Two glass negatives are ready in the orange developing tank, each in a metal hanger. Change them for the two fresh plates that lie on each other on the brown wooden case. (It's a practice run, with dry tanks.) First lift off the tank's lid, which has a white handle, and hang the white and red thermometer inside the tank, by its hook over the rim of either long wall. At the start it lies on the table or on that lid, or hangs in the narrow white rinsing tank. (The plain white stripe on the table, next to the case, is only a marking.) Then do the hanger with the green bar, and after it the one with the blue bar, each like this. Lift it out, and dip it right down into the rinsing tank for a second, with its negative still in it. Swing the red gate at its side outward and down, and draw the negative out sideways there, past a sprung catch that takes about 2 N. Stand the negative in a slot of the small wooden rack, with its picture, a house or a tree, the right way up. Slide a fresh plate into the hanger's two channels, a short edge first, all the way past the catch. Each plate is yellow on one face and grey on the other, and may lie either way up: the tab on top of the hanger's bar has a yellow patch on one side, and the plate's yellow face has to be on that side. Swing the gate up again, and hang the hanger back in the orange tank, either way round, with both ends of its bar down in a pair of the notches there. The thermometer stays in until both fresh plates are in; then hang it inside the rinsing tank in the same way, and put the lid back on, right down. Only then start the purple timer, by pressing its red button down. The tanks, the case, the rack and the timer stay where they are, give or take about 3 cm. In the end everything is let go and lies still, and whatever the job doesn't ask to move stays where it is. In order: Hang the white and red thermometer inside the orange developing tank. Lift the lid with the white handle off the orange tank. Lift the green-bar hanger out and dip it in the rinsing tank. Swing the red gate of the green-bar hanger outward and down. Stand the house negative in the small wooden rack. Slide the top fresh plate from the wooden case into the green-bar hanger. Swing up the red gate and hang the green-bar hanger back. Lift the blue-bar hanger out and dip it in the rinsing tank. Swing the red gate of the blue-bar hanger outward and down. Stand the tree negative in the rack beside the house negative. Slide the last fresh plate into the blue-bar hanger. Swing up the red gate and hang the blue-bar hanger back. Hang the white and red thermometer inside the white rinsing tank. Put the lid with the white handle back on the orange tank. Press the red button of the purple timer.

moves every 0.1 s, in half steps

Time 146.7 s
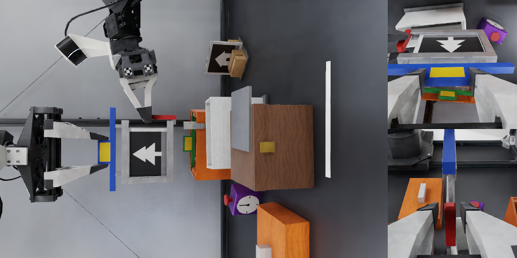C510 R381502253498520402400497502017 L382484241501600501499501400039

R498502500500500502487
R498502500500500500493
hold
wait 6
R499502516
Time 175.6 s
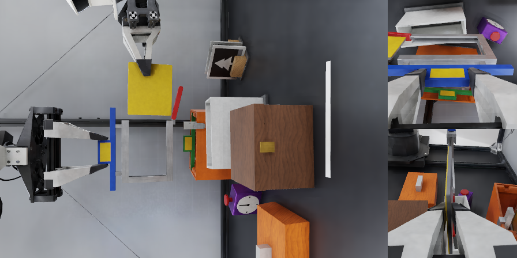C510 R380501274495512401401491504004 L382484241501600501499501400039

R494494496502494494498
R494496498502496496498
R492500501
R494500502
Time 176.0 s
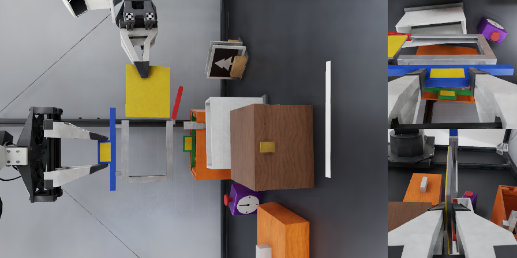C510 R381500273498513401400492501004 L382484241501600501499501400039

R494500502
R494500504
R494500504
R494500502
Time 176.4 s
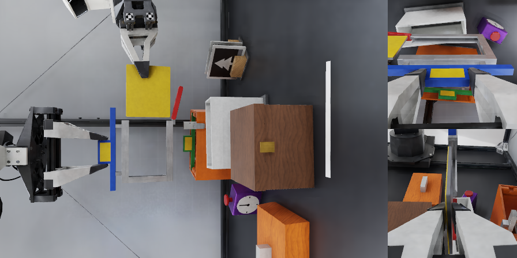C510 R380500273498513401400493501004 L382484241501600501499501400039

R496500502
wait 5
R500500498
R498502498
R500502494
R499502490
R499502488
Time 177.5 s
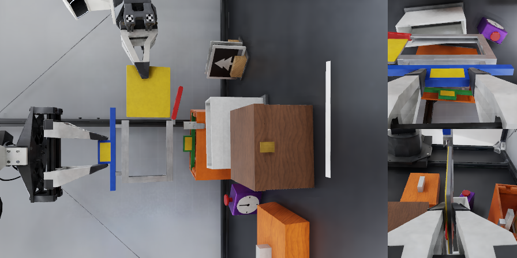C510 R379501273497513401400493502004 L382484241501600501499501400039

R501502486
R505500482
R507498479
R507500479
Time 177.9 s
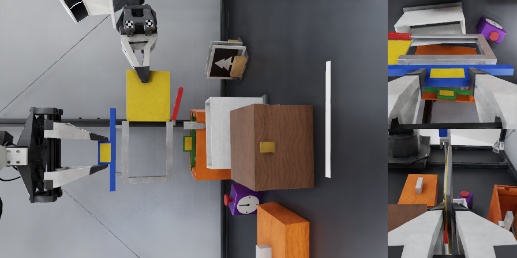C510 R378501271496513401400494503004 L382484240501600500499500400039

R507498479
R508498475 L504500504
R500500500500500500498 L506500506
R500500500 L511500509
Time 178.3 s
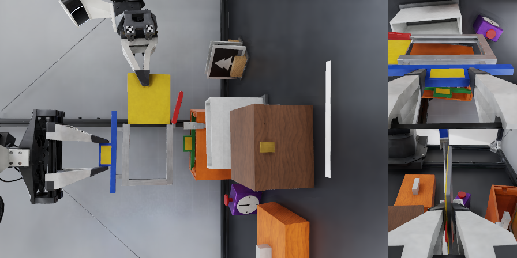C510 R377501270495514401400494504004 L381484239500600499500499400039

L511500509
R504498498 L511500509
R504500498 L511498507
R506500506 L511500507
R509500511 L511498507
R509502513 L511498507
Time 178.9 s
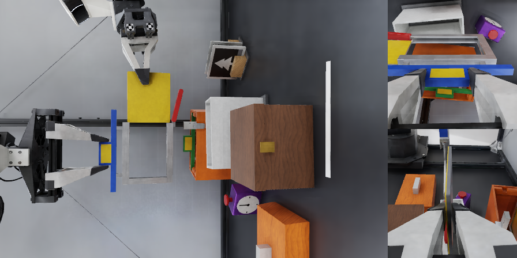C510 R377501271496513401400493503004 L381484240501600500500500400039

R513502513 L508498505
R513502515500496500498 L504500502
R517500515 L494500494
R517500515 L483500491
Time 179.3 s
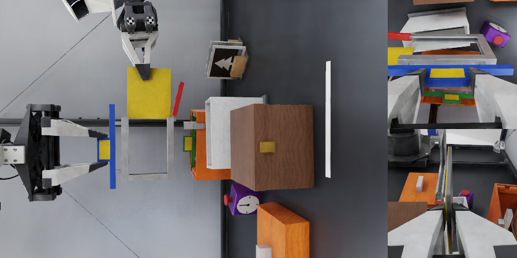C510 R379501272497514401400493502004 L384484242501600501497501400039

R515498509 L485500491
R513500507 L485500493
R508500503 L492498495
R508502503 L496500496
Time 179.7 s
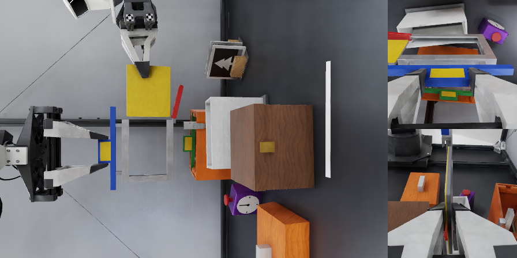C510 R379501273497513401400493502004 L383484241501600501498501400039

R508502503
R508502503
R504500504
R504498502
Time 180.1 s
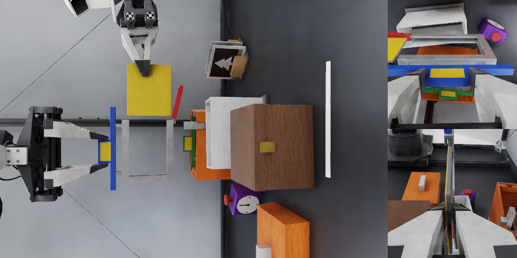C510 R380501273497513401400493502004 L382484241501600501498501400039

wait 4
R500500496500498500498
R499500492
R499500490
R499502486
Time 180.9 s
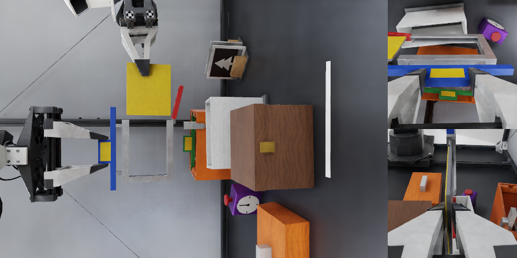C510 R380501273498513401400493501004 L382484241501600501498501400039

R497500482
R497500480
R495500480
R496498478
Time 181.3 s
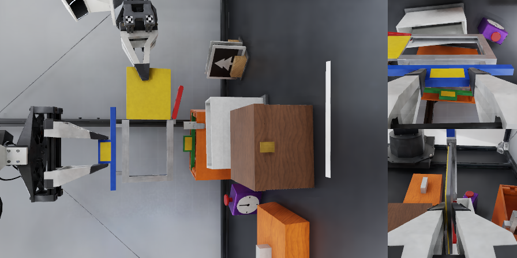C510 R381501271498513401400494501004 L382484241501600501498501400039

R496498478
R496500476
R498502476
R498500476
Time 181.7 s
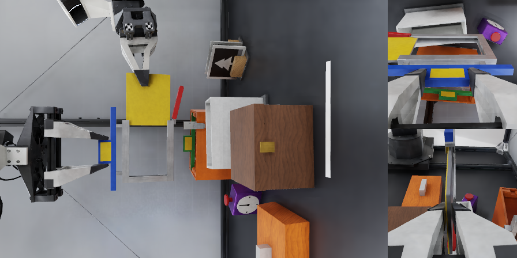C510 R380500269498513401400494501004 L383484241501600501498501400039

R498502476
R498500476
R498500476
R498498476
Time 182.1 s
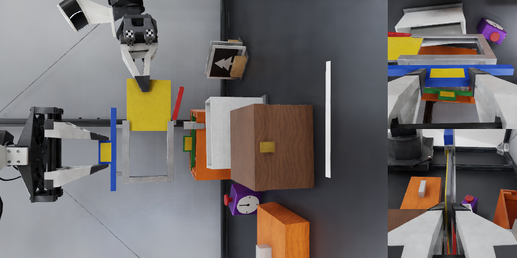C510 R380501266498513401400494501004 L382484241501600500498500400039

R500500474
R498498476
R498498476
R498498474
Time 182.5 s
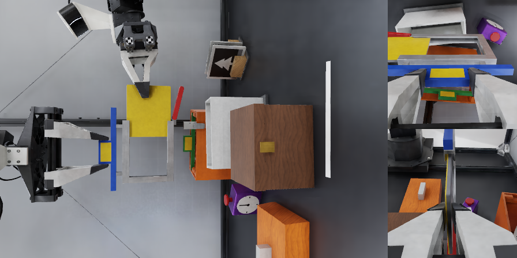C510 R380501264498513401400494501004 L382484241501600500498500400039

R498498476
R500498476
R500498474
R500498476
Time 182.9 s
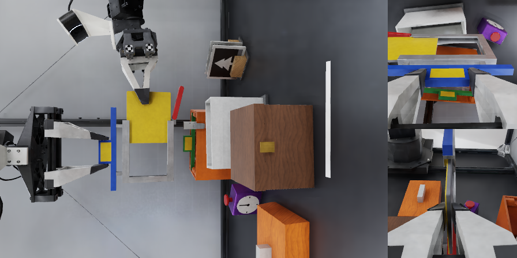C510 R380501261498513401400494501004 L382484241501600501498501400039

R498500476
R498500474
R498500476
R498500476
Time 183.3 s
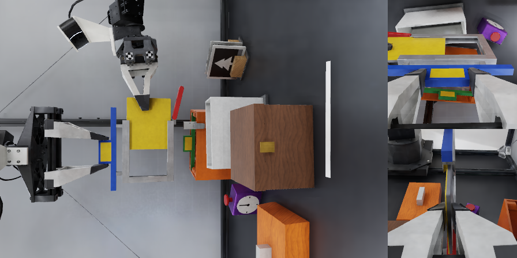C510 R380501258498513401400494501004 L382484241501600501498501400039

R498498476
R500498476
R500498476
R500500476
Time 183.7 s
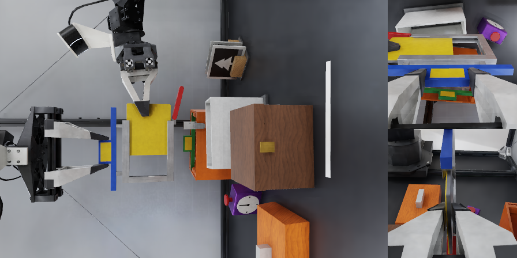C510 R380501256498513401400494501004 L382484241501600501498501400039

R500502476
R500500476
R498500476
R498500478
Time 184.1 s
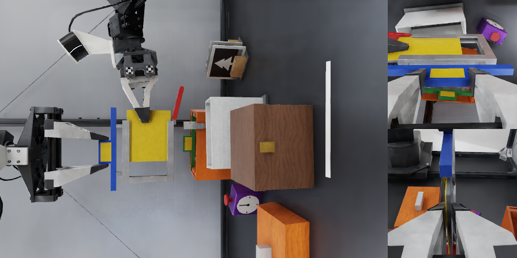C510 R380501253498513401400494501004 L382484241501600501498501400039

R498500478
R498498476
R498498476
R500500476
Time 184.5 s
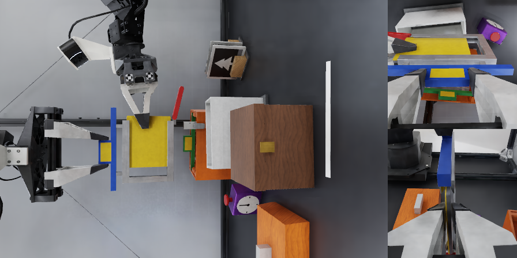C510 R380501250498513401400494501004 L382484241501600500498500400039

R500500476
R498498476
R500500476
R498500476
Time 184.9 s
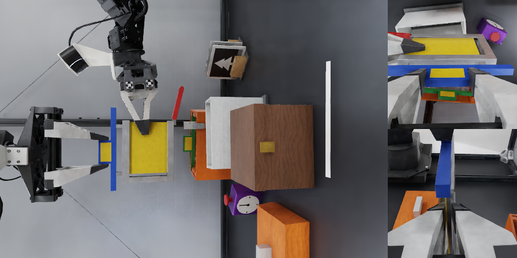C510 R380501248498513401400494501004 L382484241501600500498500400039

R500500478
R501502484
R499500488
R499500490
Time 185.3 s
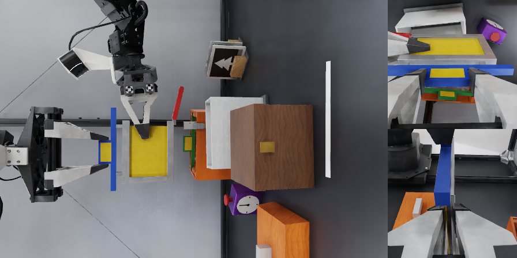C510 R379501246498513401400494501004 L382484241501600500498500400039

R501498492
R499500492
R499500492
R502500494
hold
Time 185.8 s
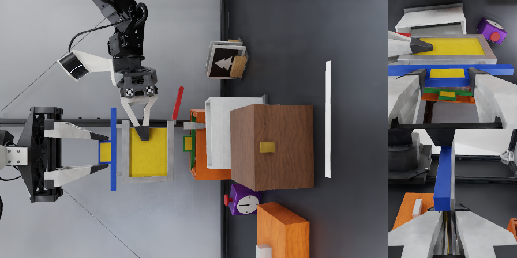C510 R380501245498513401400494501004 L382484241501600501498501400039

hold
hold
R500500498500498500518
R500500498500500500518
R502498500498500500513
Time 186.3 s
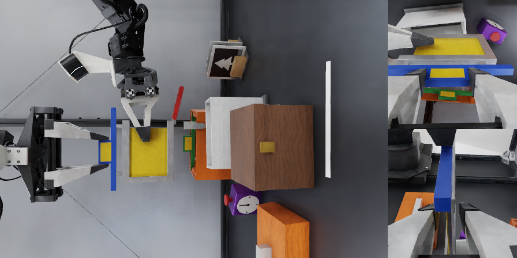C510 R380501245498513401400493501019 L382484241501600501498501400039

hold
hold
hold
hold
R500500532496500502500
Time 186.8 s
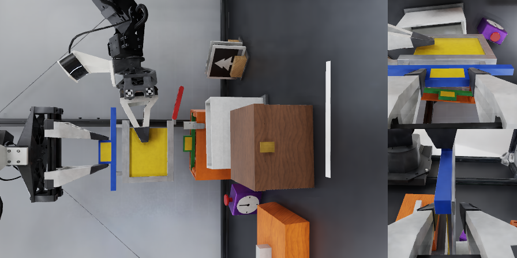C510 R380501245499513401400494500020 L382484241501600501498501400039

R500500562494502502500
R496494584490504505500
R488488565490506503500
R488500563494504502500
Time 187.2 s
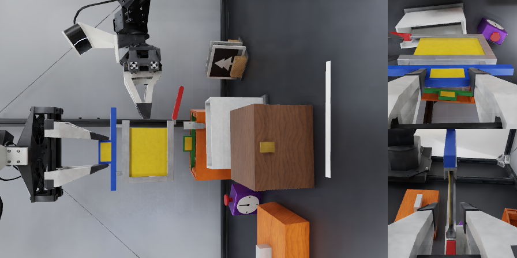C510 R380501256498508400400492502020 L382484241501600501498501400039

R489512571
R484518585
R484512563
R488526555
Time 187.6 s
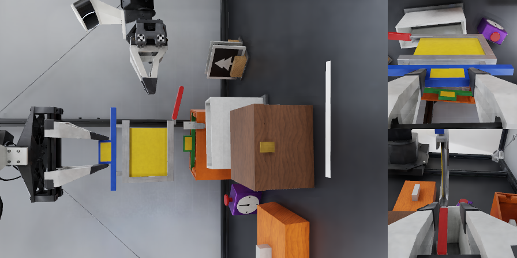C510 R378504267497507400400491502020 L382484241501600501498501400039

R494544555
R488554559
R487574539
R491586519
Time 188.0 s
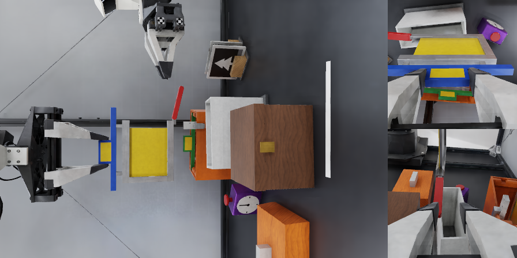C510 R376512274497506400401489502020 L382484241501600501498501400039

R498594506
R498566506
R498542478502502494500
R499530450
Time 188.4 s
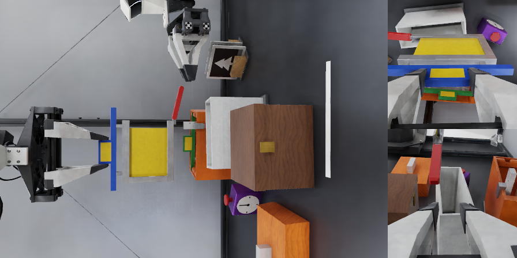C510 R375522271496507400400491503020 L382484241501600501498501400039

R503520452
R506486472
R501454490
R500426498
